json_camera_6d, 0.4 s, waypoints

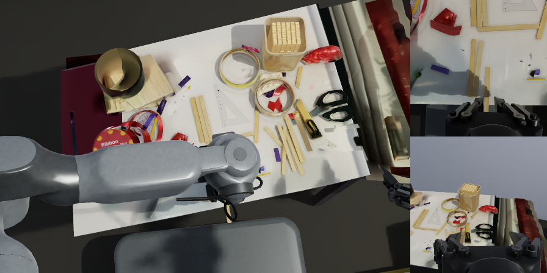R 350 38 898, -27 -56 78, 93 -35 7, 89. L 48 129 1106, 0 27 96, 98 -18 5, 22. Camera 1121, 0 -28 -96
{"right": {"position": [0.350, 0.038, 0.898], "rotation": [-0.231, -0.753, -0.617, 0.935, -0.347, 0.074], "gripper": 0.089}, "left": {"position": [0.048, 0.129, 1.106], "rotation": [-0.186, -0.945, 0.269, 0.983, -0.179, 0.050], "gripper": 0.022}}

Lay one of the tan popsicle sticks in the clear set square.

{"right": {"position": [0.350, 0.038, 0.898], "rotation": [-0.231, -0.753, -0.617, 0.935, -0.347, 0.074], "gripper": 0.089}, "left": {"position": [0.045, 0.133, 1.114], "rotation": [-0.169, -0.948, 0.271, 0.986, -0.163, 0.045], "gripper": 0.021}}
